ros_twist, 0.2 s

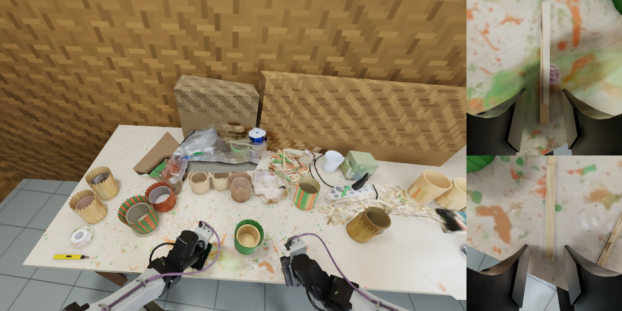R 185 -146 28, 65 29 -70, 41 -91 -1, 44. L 224 186 19, 60 -35 -72, -50 -87 0, 44. Camera -43 65 870, 68 1 -73, 4 -100 2

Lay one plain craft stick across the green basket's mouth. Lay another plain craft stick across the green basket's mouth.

right_twist: {linear: {x: -0.007, y: -0.004, z: -0.022}, angular: {x: -0.08, y: 0.06, z: 0.00}}
right_gripper: {position: 0.043}
left_twist: {linear: {x: -0.007, y: 0.004, z: -0.018}, angular: {x: 0.04, y: 0.07, z: 0.00}}
left_gripper: {position: 0.043}
